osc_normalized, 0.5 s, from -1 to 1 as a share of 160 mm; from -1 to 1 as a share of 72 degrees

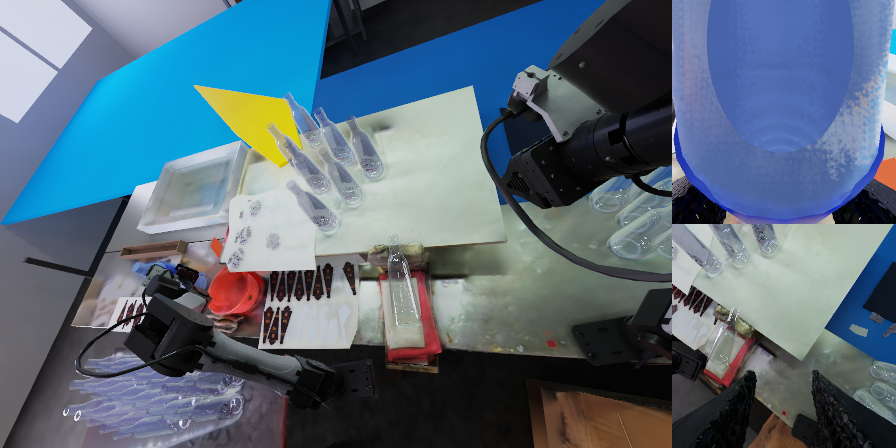R 201 -146 346, 45 32 -83, 36 -92 -16, 48. L 365 786 121, 58 77 -26, 80 -60 -1, 67. Camera 3 -1 702, 50 28 -82, -13 -91 -39

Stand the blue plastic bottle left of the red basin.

[0.000, 0.000, 0.000, 0.000, 0.000, 0.000, -0.03, -0.004, -0.001, 0.000, -0.002, 0.002, 0.000, 0.43]
